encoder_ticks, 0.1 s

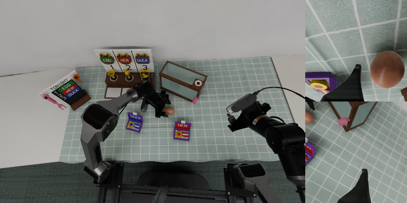R joints 11 46 -44 1 55 -26, 215 -262 244, 59 10 -81, 49 -84 25, 65. L joints -29 119 -76 -33 48 -87, 304 7 36, -10 -44 -89, 98 -21 -1, 68. Camera 0 0 850, 39 10 -91, 2 -100 -9
2175,2569,1542,2060,2678,1757,65,1721,3400,1188,1671,2589,1054,68

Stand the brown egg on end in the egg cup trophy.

2179,2564,1541,2054,2669,1761,66,1715,3414,1192,1660,2572,1063,67
